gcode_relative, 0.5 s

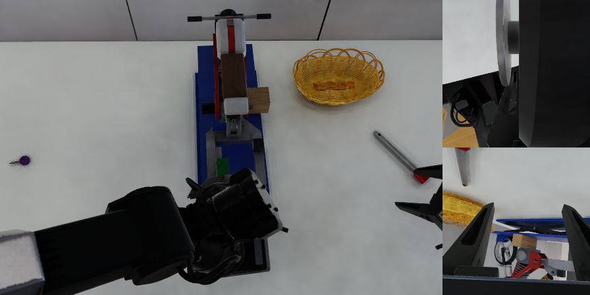R 277 -299 65, 40 44 -80, -83 55 -11, 65. L 142 -23 101, 1 -42 -91, 7 -91 42, 22. Camera 37 12 684, 45 1 -89, 2 -100 0

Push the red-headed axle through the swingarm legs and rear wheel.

T1 G91 G1 X19.7 Y-53.9 Z-15.5 A-2.5 B8.1 C-15.9 S64.2
T2 G91 G1 X0.0 Y0.0 Z0.0 A0.0 B0.0 C0.0 S0.0
